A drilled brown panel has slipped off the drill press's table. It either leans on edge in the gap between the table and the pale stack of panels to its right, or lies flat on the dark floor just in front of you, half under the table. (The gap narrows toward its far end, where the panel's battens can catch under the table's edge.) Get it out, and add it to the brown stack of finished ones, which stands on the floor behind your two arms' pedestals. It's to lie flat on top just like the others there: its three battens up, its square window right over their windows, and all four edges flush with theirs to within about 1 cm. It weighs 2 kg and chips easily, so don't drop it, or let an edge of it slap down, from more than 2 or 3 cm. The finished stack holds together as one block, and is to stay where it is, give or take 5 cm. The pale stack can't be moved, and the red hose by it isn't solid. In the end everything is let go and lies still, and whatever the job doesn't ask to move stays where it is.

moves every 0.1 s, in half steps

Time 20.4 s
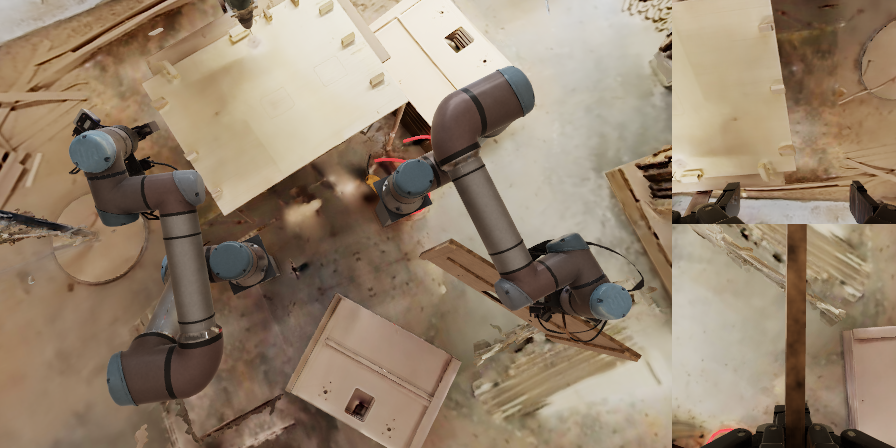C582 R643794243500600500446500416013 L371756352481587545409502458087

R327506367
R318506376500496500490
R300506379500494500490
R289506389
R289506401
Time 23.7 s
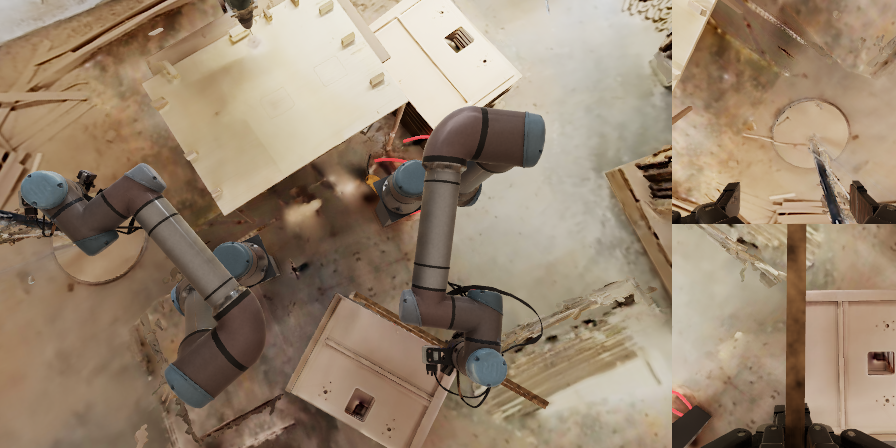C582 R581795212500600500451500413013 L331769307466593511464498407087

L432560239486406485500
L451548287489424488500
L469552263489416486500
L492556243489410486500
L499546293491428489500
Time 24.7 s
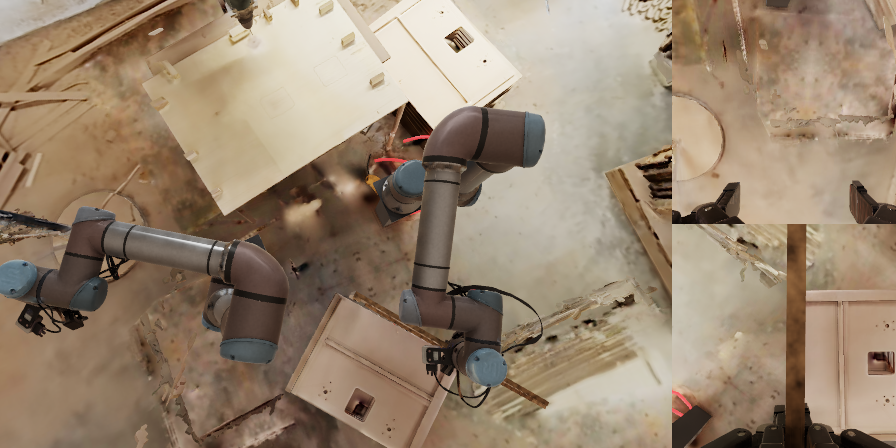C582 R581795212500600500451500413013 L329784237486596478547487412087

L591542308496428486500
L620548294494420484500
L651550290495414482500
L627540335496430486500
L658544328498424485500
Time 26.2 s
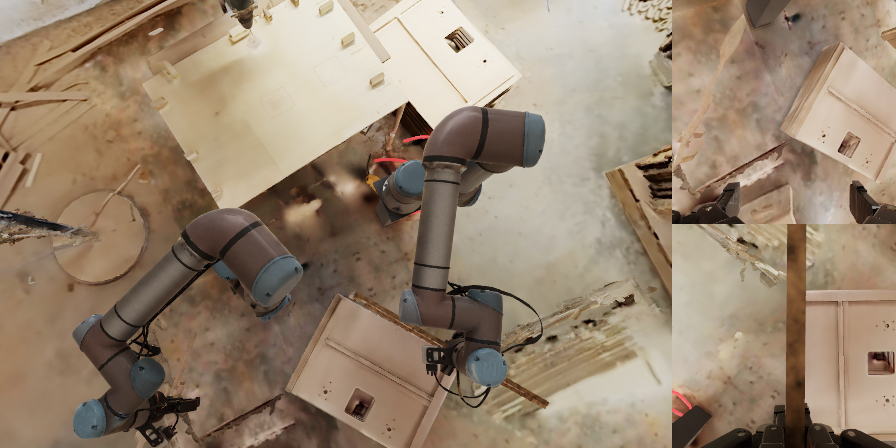C582 R581795212500600500451500413013 L399802174533594487594467503087

L692532478504438487500
L672528489503444489500
L647524496503452490500
L616520502502462492500
L584514504504474495500
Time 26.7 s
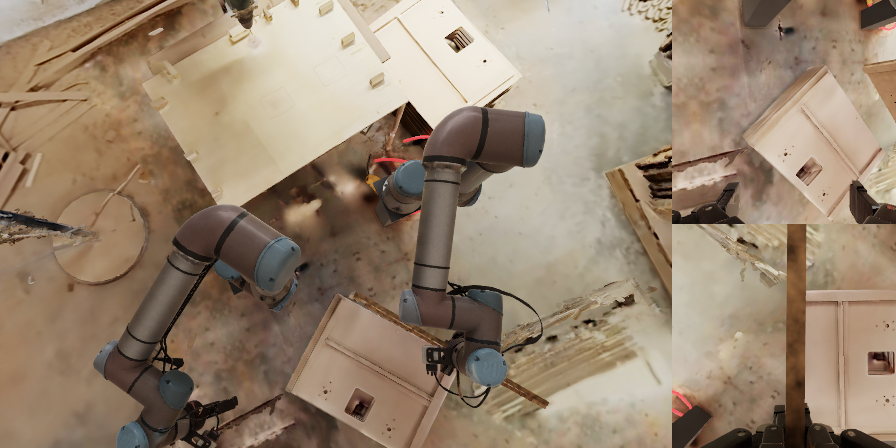C582 R581795212500600500451500413013 L426807171541591500587461531087

L553510503503484497500
L530506503502490499500
L516504503
L508502500
hold
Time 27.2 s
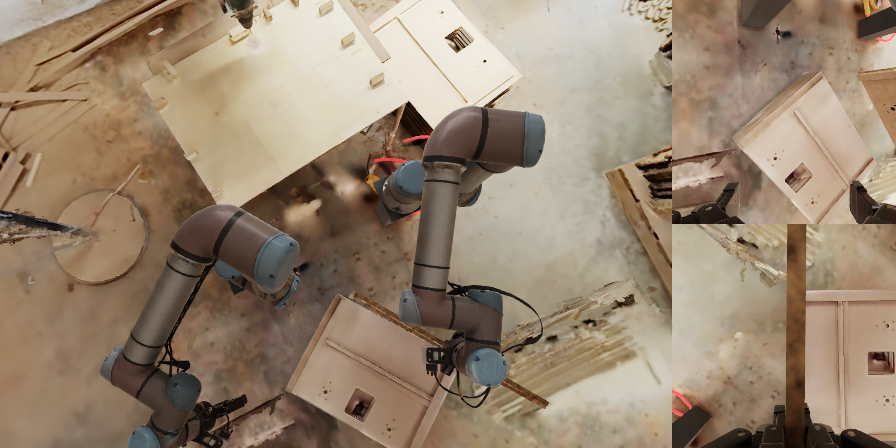C582 R581795212500600500451500413013 L431807171541591504585460535087

hold
L509500497501498496500
L530500490503490490500
L566498480508478480500
L611498471516466469500
L659498464523452457500
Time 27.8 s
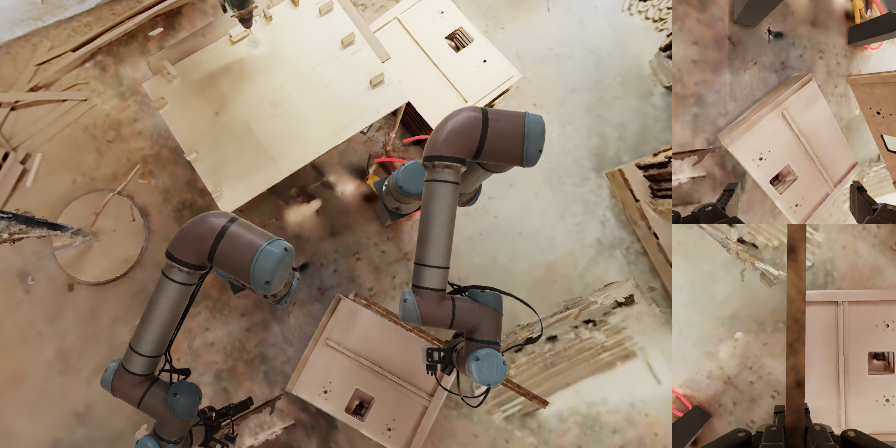C582 R581795212500600500451500413013 L439807169547587510578453541087

L706498462531442447500
L749502464538436436500
L702502473532450449500
L729508483539448447500
L754516495543448446500
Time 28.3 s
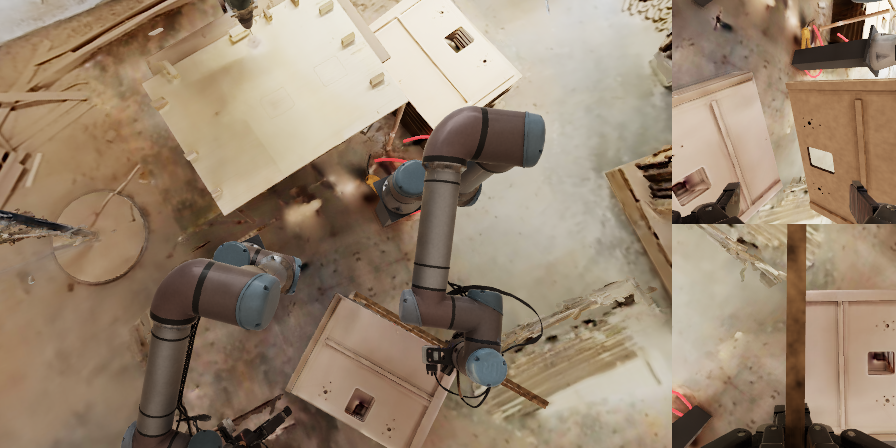C582 R581795212500600500451500413013 L471808165562567540547427549087

L707514499536458457500
L743526512543456454500
L771540529551456455500
L719534528542466465500
L749550548548466466500
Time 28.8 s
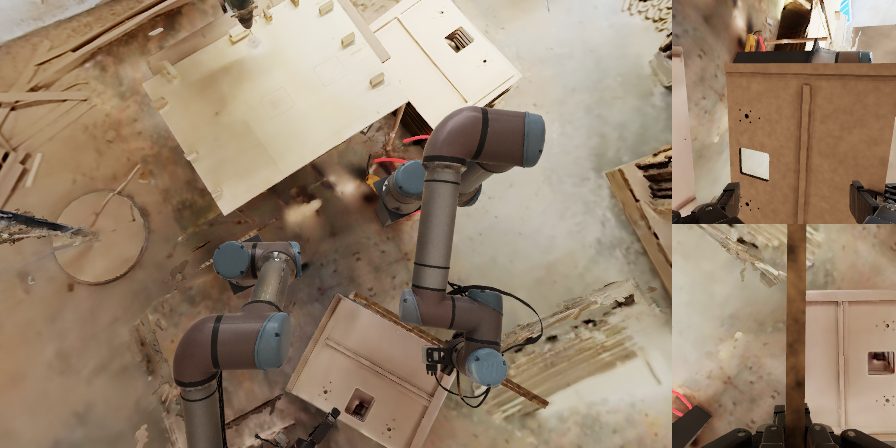C582 R581795212500600500451500413013 L507811166563539567517409537087

L763566569551468469500
L711556561540476477500
L726572581544476480500
L727584599544478484500
L678570583534484489500
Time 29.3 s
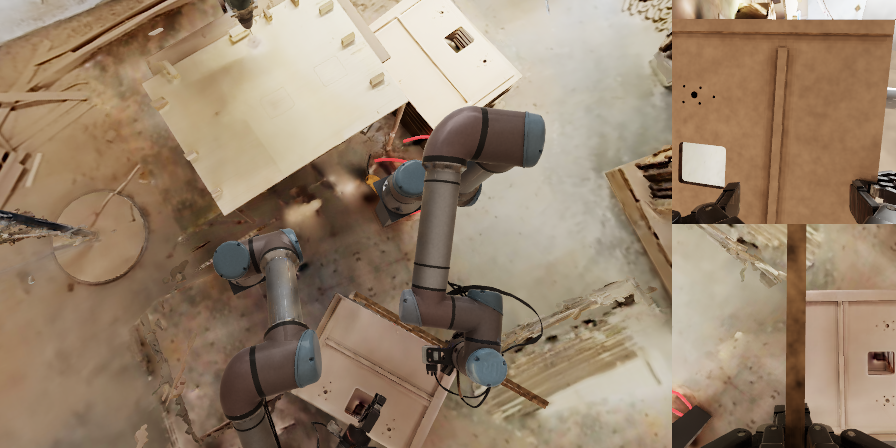C582 R581795212500600500451500413013 L542821177556514582501401516087

L678578595535484494500
L662580599532486497500
L647576596530488498500
L618564581523490501500
L579546557515494500500
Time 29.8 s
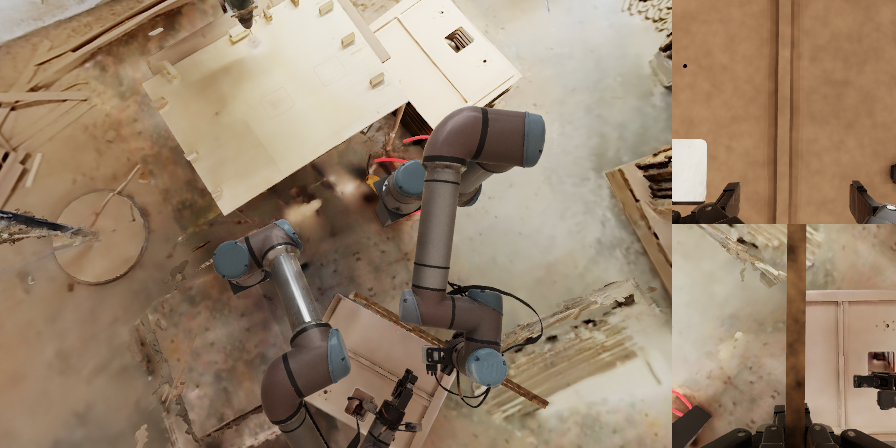C582 R581795212500600500451500413013 L565832190550499587498400500087

L546528535508496500500
L524516518
L510508507
L505504504
hold
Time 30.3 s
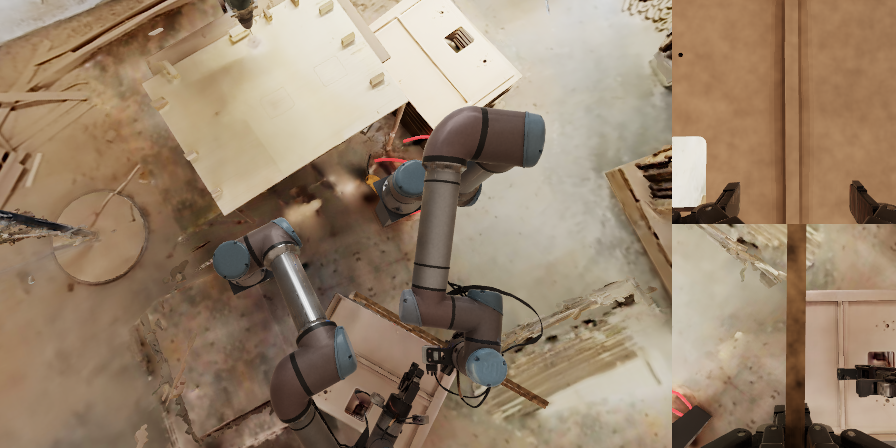C582 R581795212500600500451500413013 L569834194548497587498400498087

hold
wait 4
L508500509500500500460
L513498519501500498460
L521498527501500498460
L525496535
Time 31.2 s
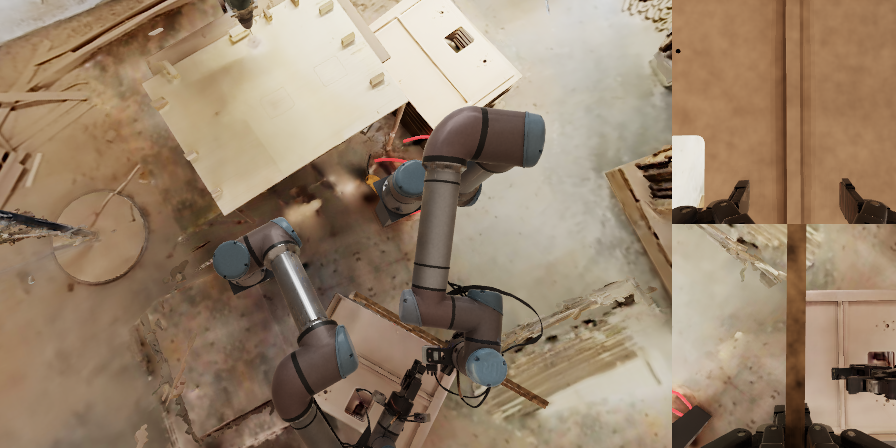C582 R581795212500600500451500413013 L571835195548497587498400497066

L527496535501500498460
L528494538499500498476
L526492537499500498487
L525492537499500498487
L523494534
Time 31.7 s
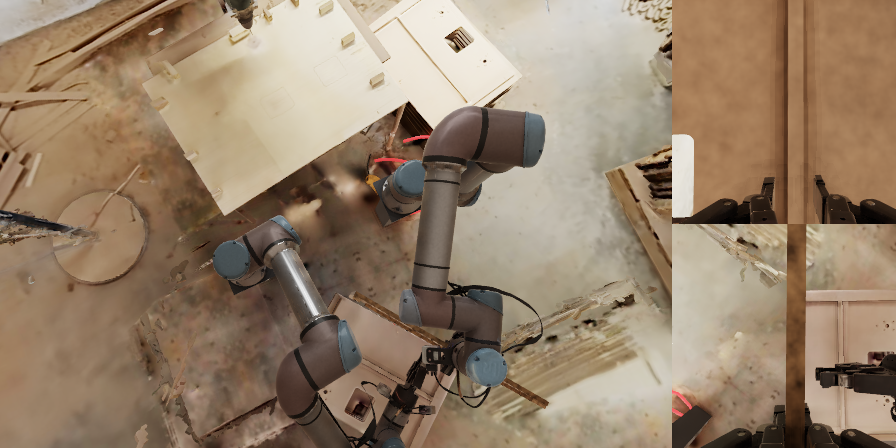C582 R581795212500600500451500413013 L575835200548496587497400497034

L520494531
L519494529
L515494525
L514494523
L513494520
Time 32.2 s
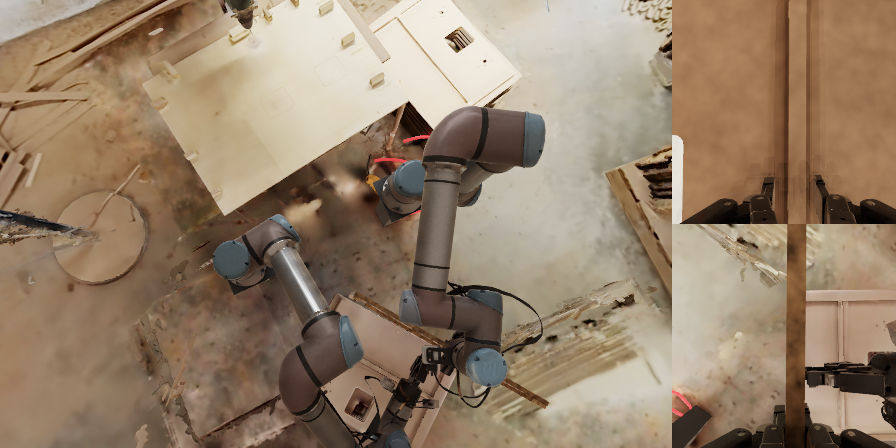C582 R581795212500600500451500413013 L578834205548496587497400497034

L511494520
L511494518
L509494517
L508496515
L507496512
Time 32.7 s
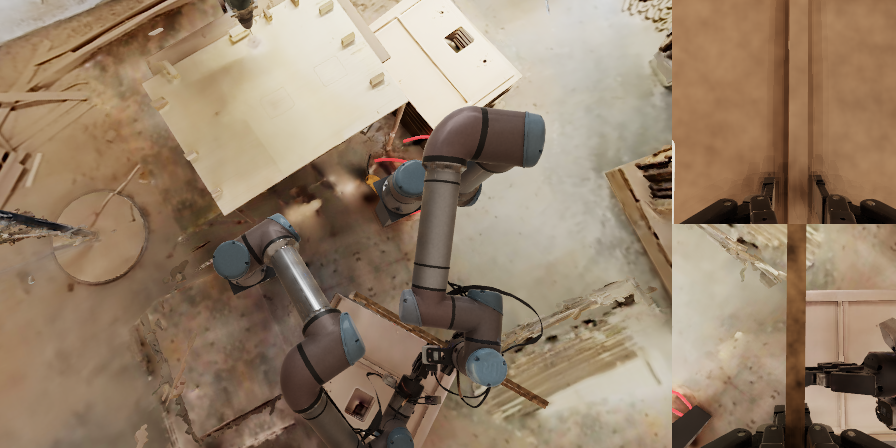C582 R581795212500600500451500413013 L579834208548496587497400497034

L507496512
L505496510
L505494510
L504494507
L504494507
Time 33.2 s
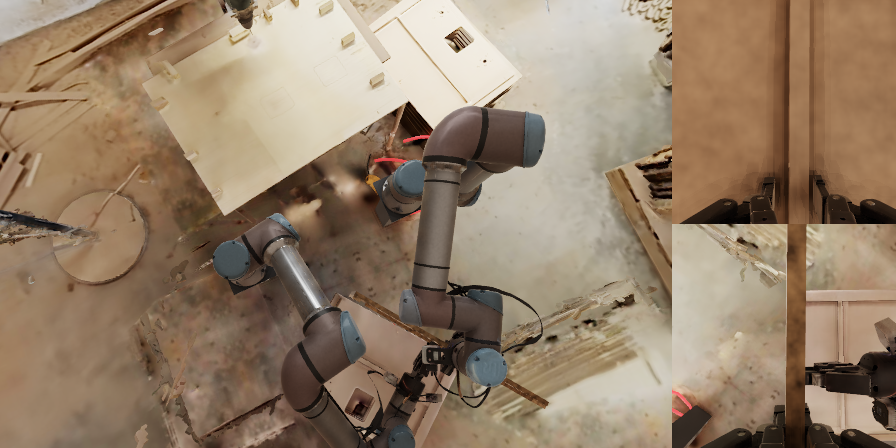C582 R581795212500600500451500413013 L580834209548496587497400497034

L504494507
L504496507
L504496507
L504496507
L504496507
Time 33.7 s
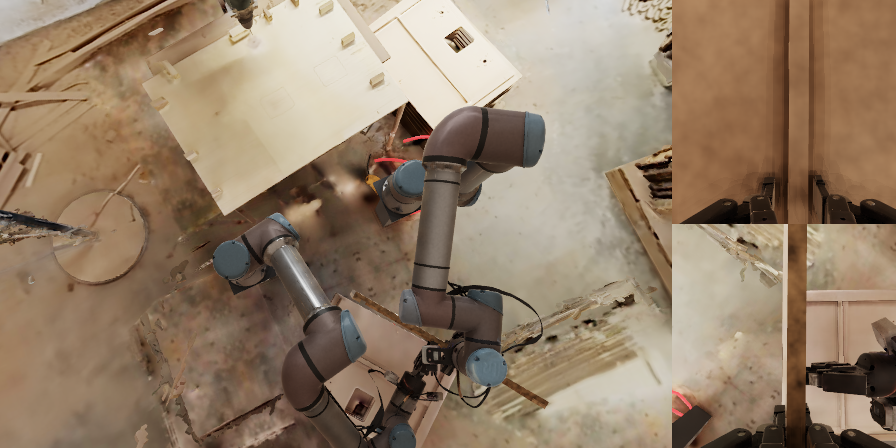C582 R581795212500600500451500413013 L581834210548496587497400497034

L504494507
L504494507
L504494507
L504494507
L502496507
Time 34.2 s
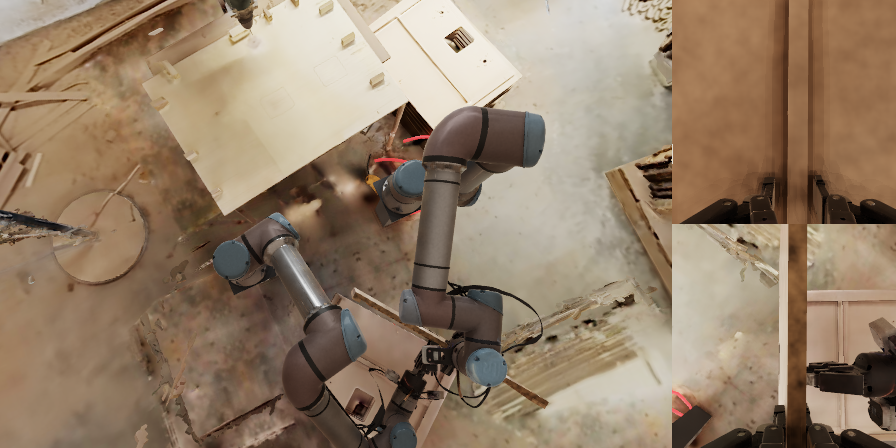C582 R581795212500600500451500413013 L581834211548496587497400497034

L501496504
L501496504
L501496504
L501496504
L501496502
L499494502
L499494502
L499494502500500500466
L499494502500500500466
L499494502500500500466
L499496502
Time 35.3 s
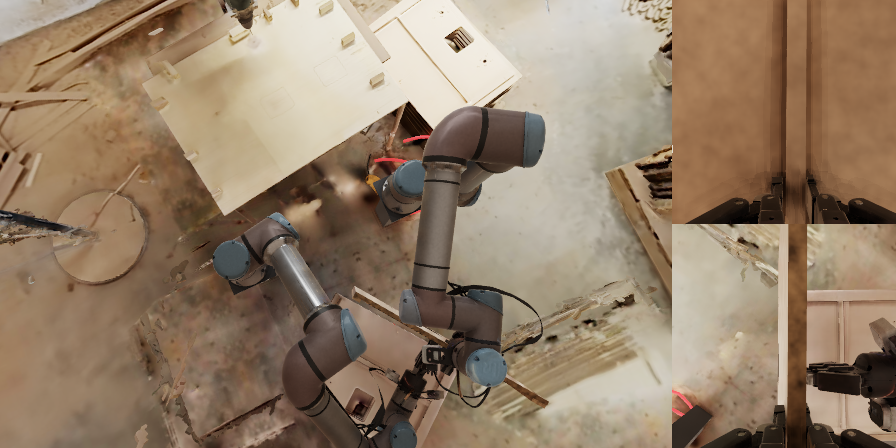C582 R581795213500600500451500413014 L582834211549496587497400497019

L499496502498500499480
L499496502498500499484
L499496502498500499484
L499496502500500500484
hold
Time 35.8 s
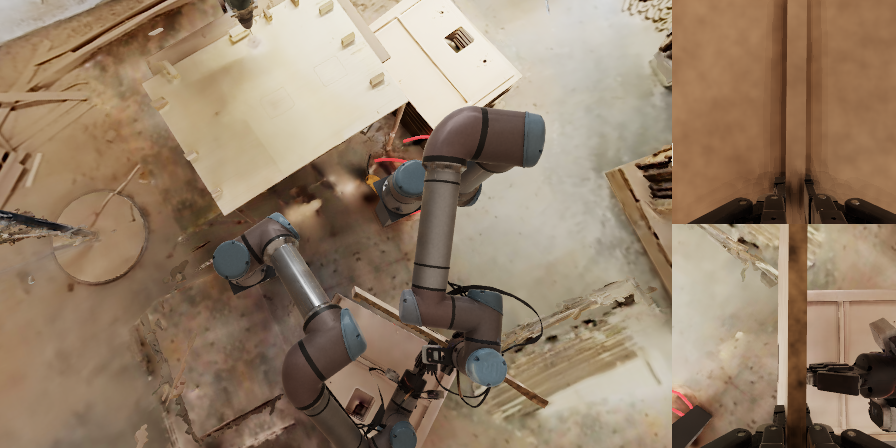C582 R581795213500600500451500413014 L582834212549496587497400497017

hold
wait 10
R498500499500498500537
R498500499500498500537
R498500499500498500537
R498500499500500500537
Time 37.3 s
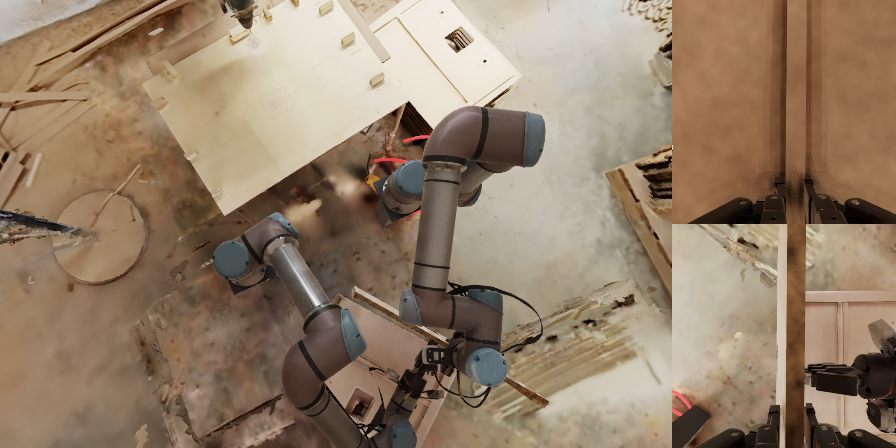C582 R581795212500600500451500413029 L582834212549496587497400497017

R499502502502500501528
R499502502502500501513
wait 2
R500504500
R500504500
R500504500
R502504501
R501504502
hold
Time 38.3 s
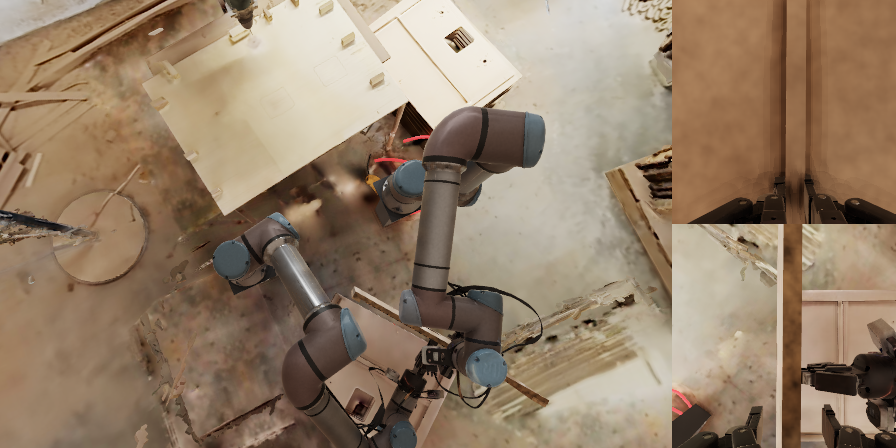C582 R581795212500600500451500413050 L581833212549496587497400497017

hold
R501502502
R501500502
R501490502
R500478500
R500438500
R501402498
R494386479499500504500
R487380461500502508500
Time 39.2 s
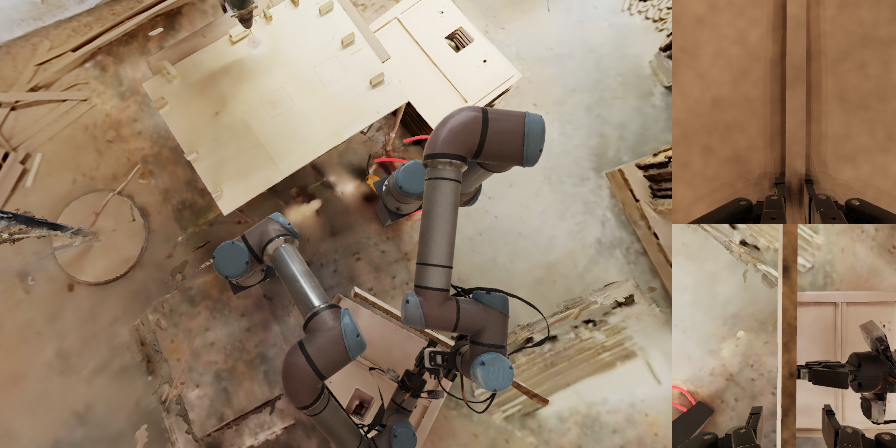C582 R580785212499600500451500413050 L581833212549496587497400497017

R483406453499502510500
R481434451501502511500
R483456451501500511500
R485470454502500509500
R485478454502500509500
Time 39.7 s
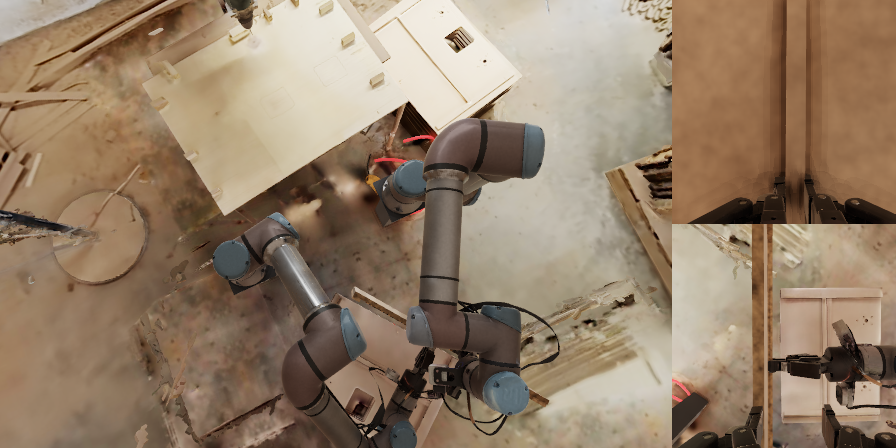C582 R578775205494600500451498413050 L581833212549496587497400497017

R484482456502500509500
R485486460502500509500
R485486460502500509500
R485486458502502509500
R485486458500502508500
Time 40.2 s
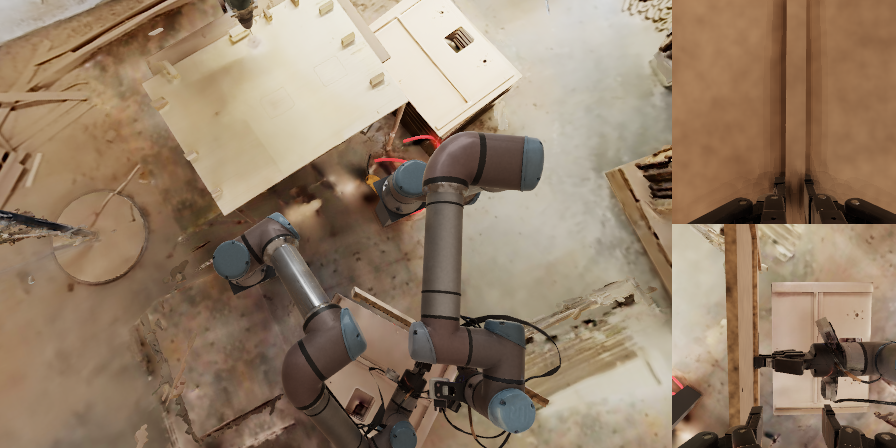C582 R575772198489599501451496413050 L581833212549496587497400497017

R486484456500502508500
R486484456499500510500
R486484456501500511500
R487486459502500509500
R485486458502500509500
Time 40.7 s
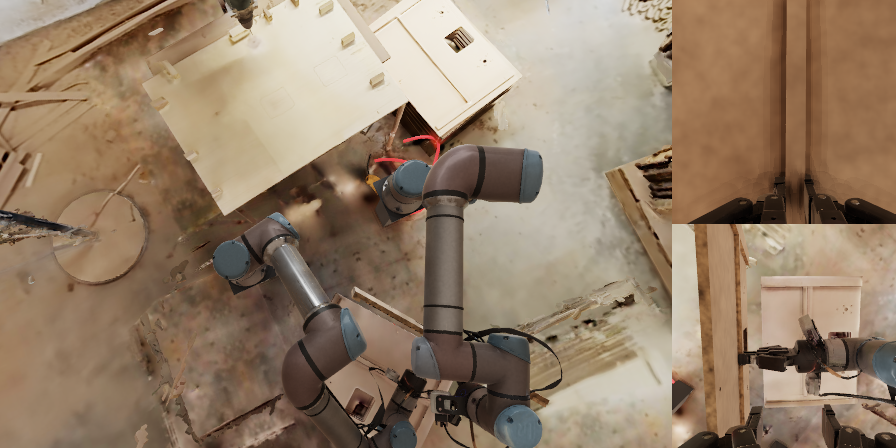C582 R573770192484599501451493413050 L581833212549496587497400497017

R485486458502500509500
R485486458502500509500
R485486458502500509500
R485486458502502509500
R485486458500502508500
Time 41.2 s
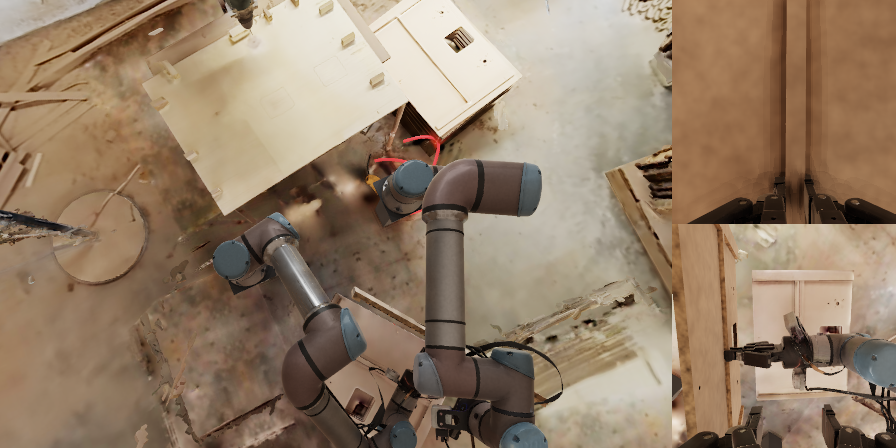C582 R571767185480598502451492413050 L581833212549496587497400497017

R487486461500502508500
R491490468500500506500
R492490472500500506500
R491492474500500506500
R491492474
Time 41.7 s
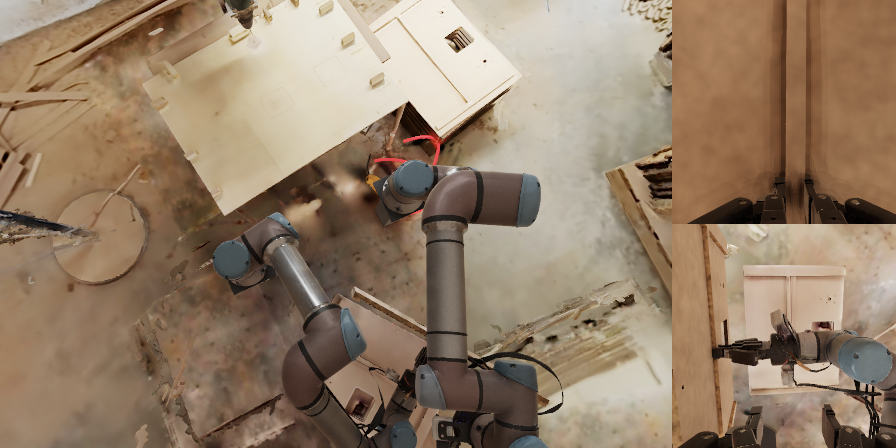C582 R569765180476597502451490413050 L581833212549496587497400497017

R491492474500500506500
R492492477
R494494479
R493494481501500504500
R495496482
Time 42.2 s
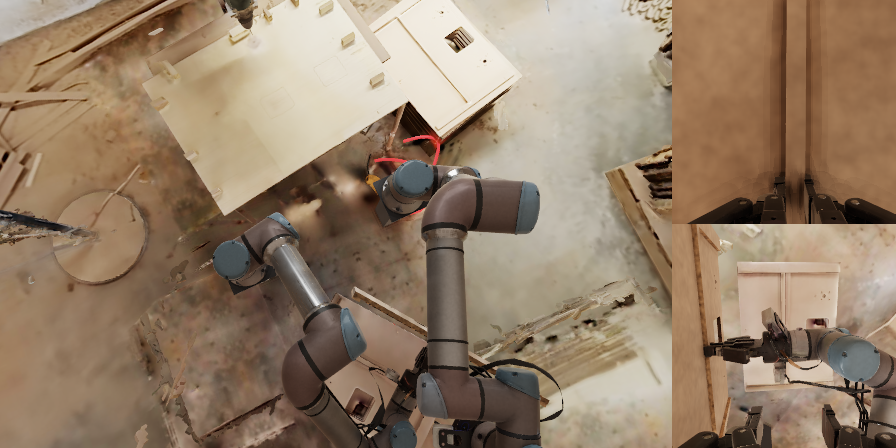C582 R568764177474597502451488413050 L581833212549496587497400497017

R494496484
R496496484
R496496486501500502500
R497496489
R497498489
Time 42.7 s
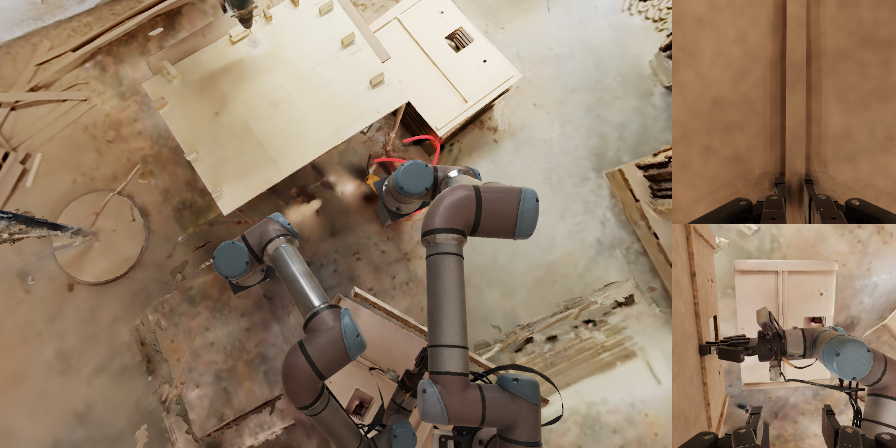C582 R567763175473596502452488413050 L581833212549496587497400497017

R498498491501500502500
R498498491
R498498491
R498498491
R498498491499500502500
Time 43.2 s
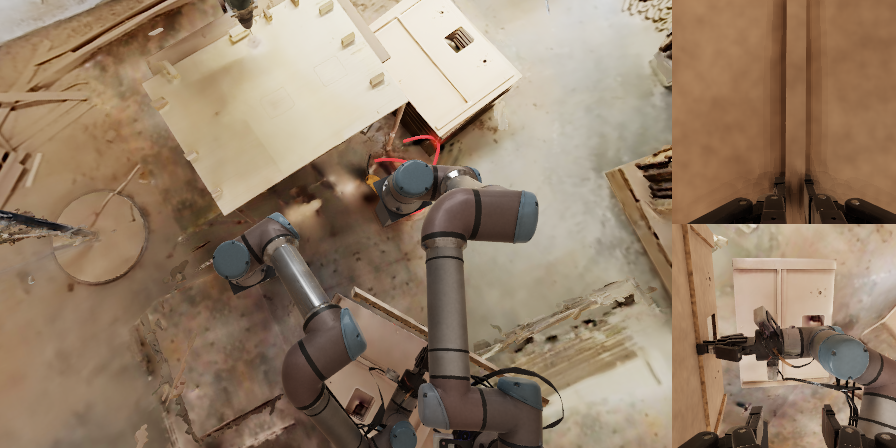C582 R567763174472596502452488413050 L581833212549496587497400497017

R498500493
R498500493
R498500493
R498498491499502502500
R498498491
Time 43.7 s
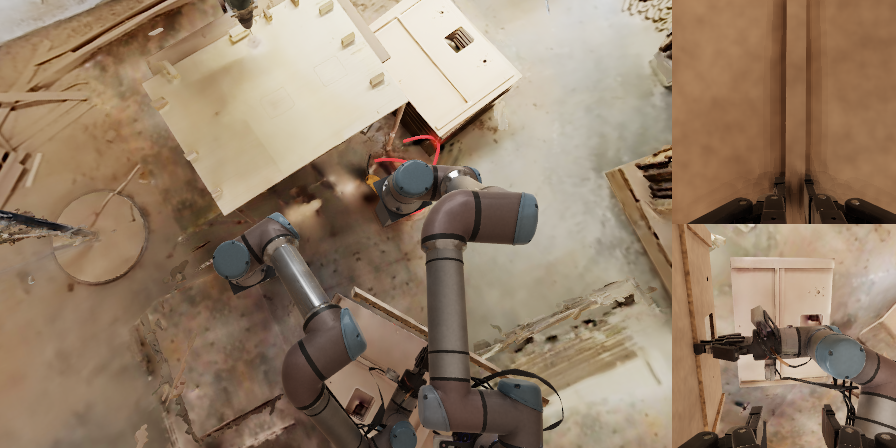C582 R566763173471596502452487413050 L581833212549496587497400497017

R498498493
R499500496
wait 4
L499502498
L490508493496498501490
L477518485492494500490
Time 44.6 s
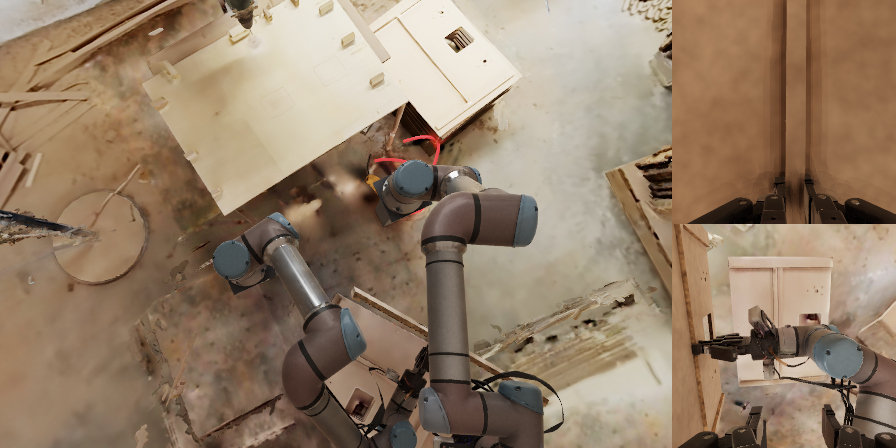C582 R566762172471596502451487414050 L581834212548496587497400497017

L464530475485492502490
L447542461479488502490
L434554449471486506490
L423568435466486509490
L415582420459488513490
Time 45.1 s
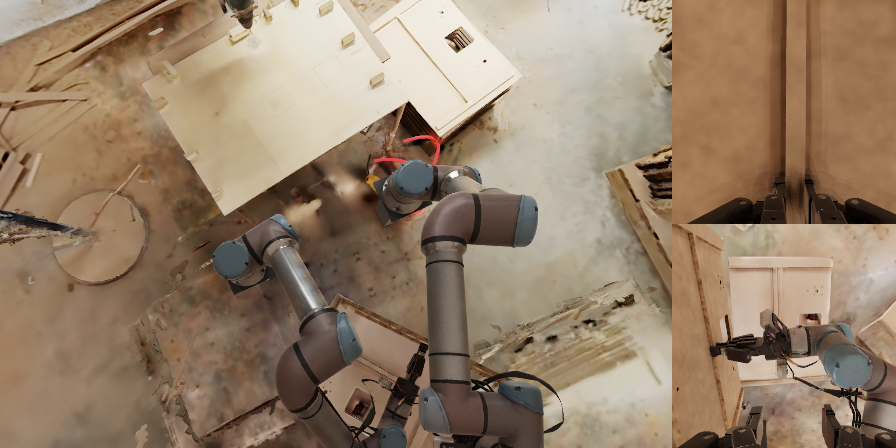C582 R566763172471596502451487414050 L573841206543507590499400509017

L409592406453490517490
L403600392448492522490
L401604376444496527490
L402606366441502530490
L405602357440506532490
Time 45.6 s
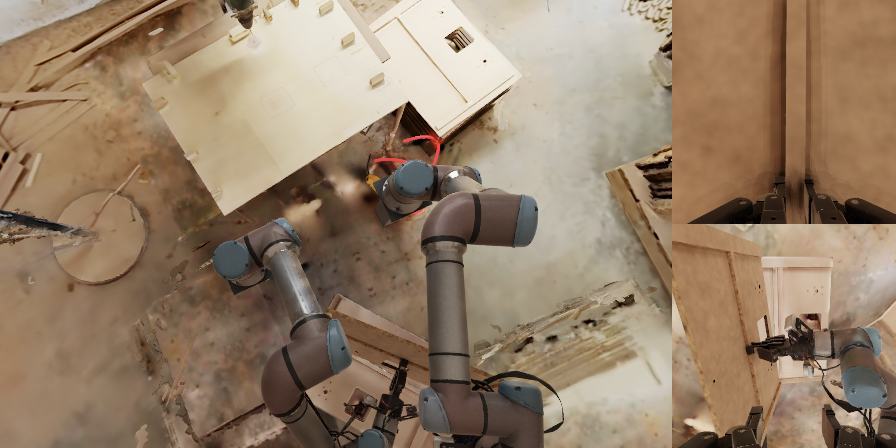C582 R566763172471596502451487414050 L559857190536536586510407535017

L409594352440512532490
L415582351443514531490
L422568357447518530490
L432554371453518525490
L443540391462516522490
